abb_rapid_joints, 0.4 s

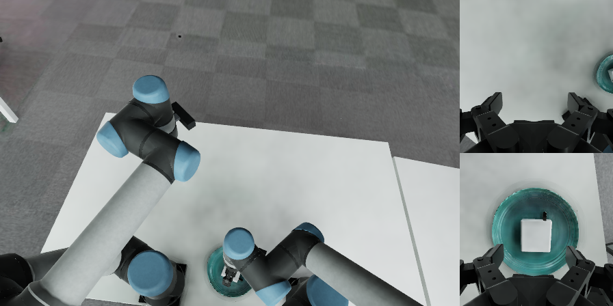R joints -134 -117 149 -122 -90 153, 68 13 109, 0 0 -100, -96 29 0, 80. L joints -205 -118 114 -87 -90 18, 325 247 344, 1 -1 -100, -68 -73 1, 85. Camera -119 34 1089, 54 4 -84, 11 -99 3
T_ROB_R: MoveAbsJ [-133.9,-117.0,149.4,-122.2,-90.2,153.0], vmax, fine, tool0;
T_ROB_R: g_MoveTo 80.2;
T_ROB_L: MoveAbsJ [-204.7,-117.7,113.7,-86.8,-90.4,18.0], vmax, fine, tool0;
T_ROB_L: g_MoveTo 84.9;

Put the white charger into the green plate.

T_ROB_R: MoveAbsJ [-133.9,-120.1,146.7,-116.6,-90.2,153.0], vmax, fine, tool0;
T_ROB_R: g_MoveTo 80.4;
